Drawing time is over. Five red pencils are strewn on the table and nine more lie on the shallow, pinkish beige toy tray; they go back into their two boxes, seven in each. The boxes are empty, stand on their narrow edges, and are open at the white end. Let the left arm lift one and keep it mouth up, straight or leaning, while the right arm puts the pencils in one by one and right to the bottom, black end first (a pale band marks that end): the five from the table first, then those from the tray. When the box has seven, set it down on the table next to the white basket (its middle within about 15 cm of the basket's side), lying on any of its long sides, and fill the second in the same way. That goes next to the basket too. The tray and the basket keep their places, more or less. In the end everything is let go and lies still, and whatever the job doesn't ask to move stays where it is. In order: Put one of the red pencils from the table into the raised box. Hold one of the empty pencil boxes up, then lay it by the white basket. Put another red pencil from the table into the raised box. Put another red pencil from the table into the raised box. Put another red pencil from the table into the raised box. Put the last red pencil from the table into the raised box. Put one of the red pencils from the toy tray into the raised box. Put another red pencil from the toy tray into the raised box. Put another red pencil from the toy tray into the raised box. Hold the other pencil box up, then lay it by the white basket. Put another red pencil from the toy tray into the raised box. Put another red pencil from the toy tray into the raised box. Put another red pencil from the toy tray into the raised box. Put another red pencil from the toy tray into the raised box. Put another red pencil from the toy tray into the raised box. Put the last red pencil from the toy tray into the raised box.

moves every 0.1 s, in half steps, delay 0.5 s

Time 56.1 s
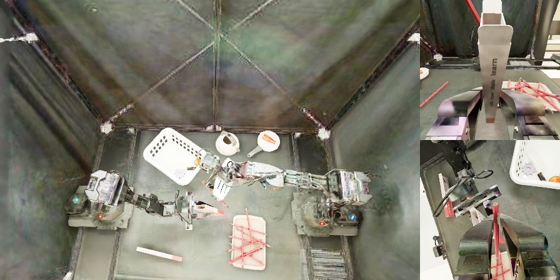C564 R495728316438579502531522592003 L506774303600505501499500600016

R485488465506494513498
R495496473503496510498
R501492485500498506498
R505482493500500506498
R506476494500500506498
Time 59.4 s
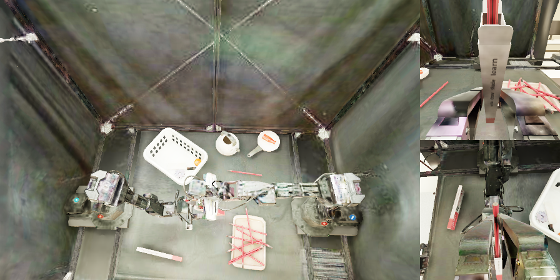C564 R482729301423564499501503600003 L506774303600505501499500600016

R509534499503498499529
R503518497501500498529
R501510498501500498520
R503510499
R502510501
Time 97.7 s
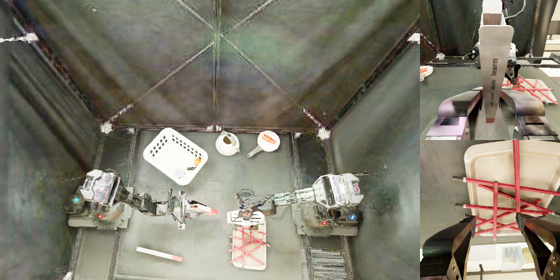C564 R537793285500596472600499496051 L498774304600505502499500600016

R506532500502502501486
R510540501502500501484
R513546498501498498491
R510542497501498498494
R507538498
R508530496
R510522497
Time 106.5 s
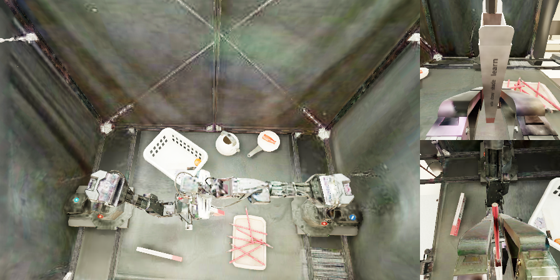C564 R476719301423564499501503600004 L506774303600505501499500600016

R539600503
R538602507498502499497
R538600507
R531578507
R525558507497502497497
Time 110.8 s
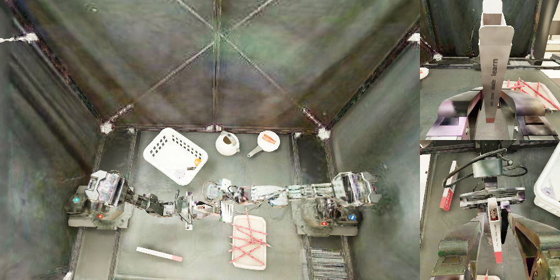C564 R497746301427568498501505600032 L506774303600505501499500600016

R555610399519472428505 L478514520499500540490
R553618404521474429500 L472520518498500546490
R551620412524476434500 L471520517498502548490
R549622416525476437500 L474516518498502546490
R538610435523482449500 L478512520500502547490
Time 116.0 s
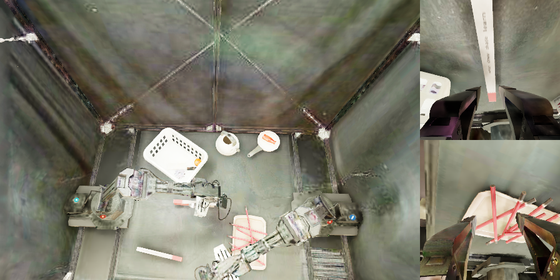C564 R527794254529595514460499592050 L478794316454589505518503598028

L465486437496604488506
L464488434496606488505
L464492434497606490505
L464496434499606491500
L464498434501604492500
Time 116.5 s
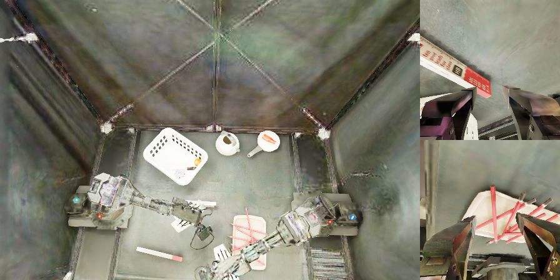C564 R527794254529595514460499592050 L470791303475594524578505562038

L464500434501604492500
L462504433503604492500
L462504433505604491500
L460506433508602490505
L460506433508602490505
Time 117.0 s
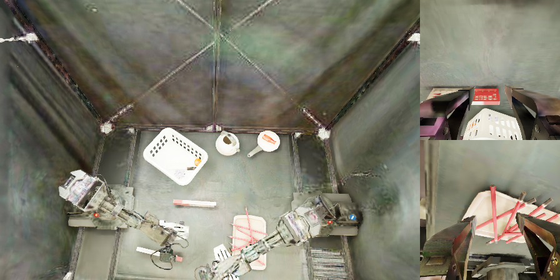C564 R527794254529595514460499592050 L463788289505595530599499486045

L460508435508602490500
L460508435510598489500
L460508439511590487500
L463506442511584487500
L471508458507562492500
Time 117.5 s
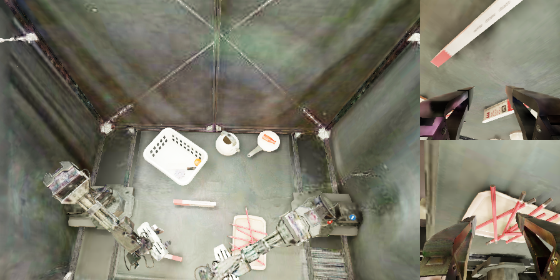C564 R527794254529595514460499592050 L455788276531593517560495420048

L479508469506544494500
L487510483505524498500
L491510488504512499500
L494510494504506501500
L493510495504506501500
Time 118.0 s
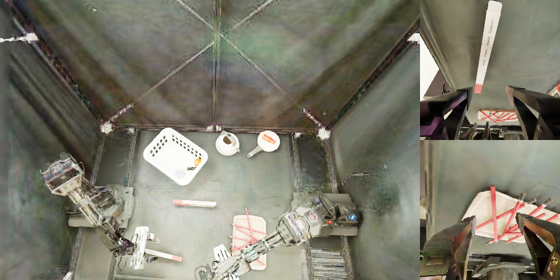C564 R527794254529595514460499592050 L447788263545589496495498400049

L493510495503506503500
L491510495503506503500
L494510498
L496506499
hold
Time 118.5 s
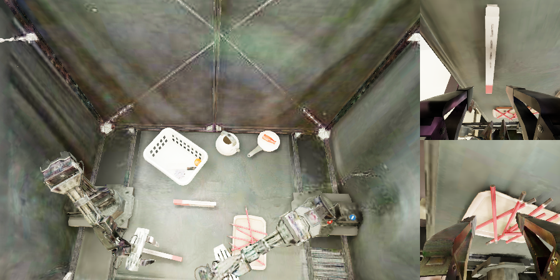C564 R527794254529595514460499592050 L446788261547588491482499402049

hold
hold
hold
L501512498
L501522498
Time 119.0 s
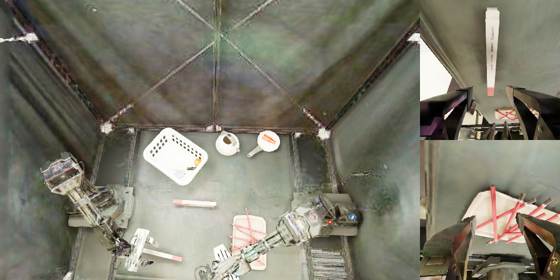C564 R527794254529595514460499592050 L445789260546589491480500402049

L501544498
L501562498503500499500
L501568498
L501566498
L501548498500504500481
L500534500500504500481
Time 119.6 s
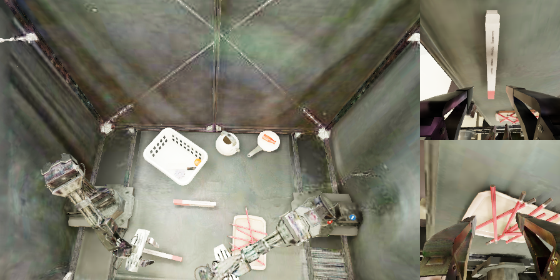C564 R527794254529595514460499592050 L445792260545589491480500402049

L501516503500502500489
L502506505
L503500503
L503500503
L502500505
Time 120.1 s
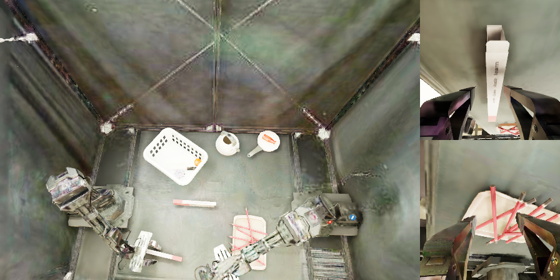C564 R527794254529595514460499592050 L445805259545589492479501402037

L502500505
L502500505
L503500503
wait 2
R503506499498498499477
R502512501498498499477
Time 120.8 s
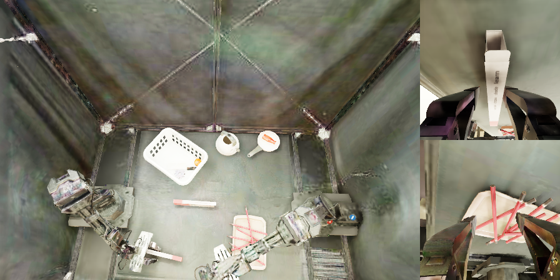C564 R527794254529595514460499592050 L445807259545589491478502402031

R504514501500498500487
R506516502
R509520503501496498500
R509518503
R509520505
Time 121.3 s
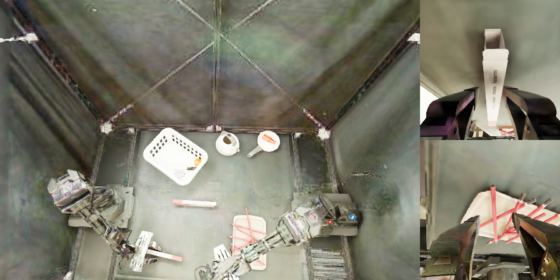C564 R526795254529595514460499592035 L445807260545589492479502402031

R507522505499496497500
R507520505
R509520505
R509522505501496498500
R509520505
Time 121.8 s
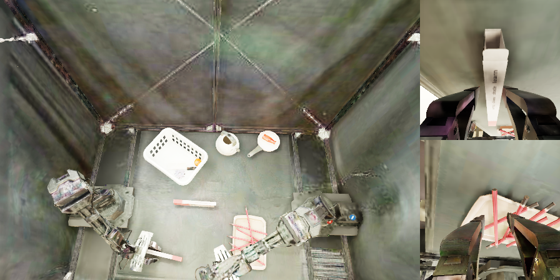C564 R527797254528595513460499591028 L445807260545589492479502402031

R509520503
R507520505
R507522505
R507524505
R507524505
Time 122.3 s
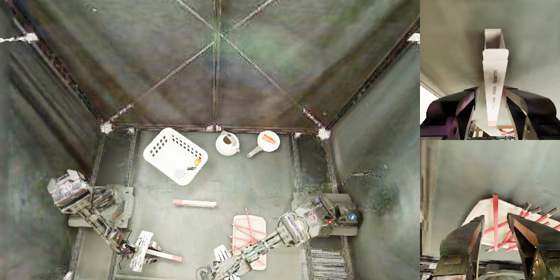C564 R527800254527595513458500591028 L445807260545589492479502402031

R505522504
R508522507
R508518507
R510518508
R508518507
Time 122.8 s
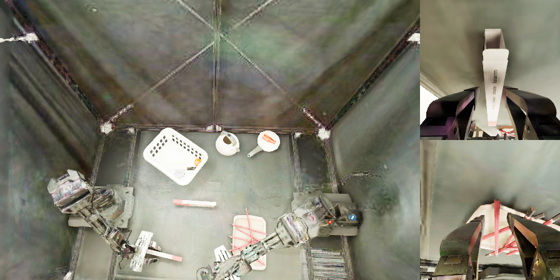C564 R527803254527595513457500590028 L445807260545589492479502402031

R508518507501498498473
R510518508501498498473
R500500500500500500486
R500500500
R503504503
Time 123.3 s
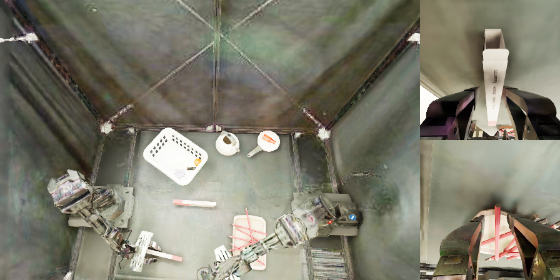C564 R528805254527595513457500590028 L445807260545589492479501402031

R501504504
R501504504
R501504503
R501504503 L500500500500500500475
R501504503 L500500500500500500475
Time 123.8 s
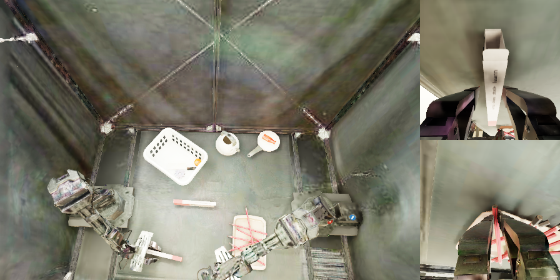C564 R528806253527596513456500590004 L445807260545589492479501402031

R501504503 L500500500500500500487
R501504503 L500500500500500500491
R501504503 L500498500500500500491
R501504503 L500500500500500500491
hold
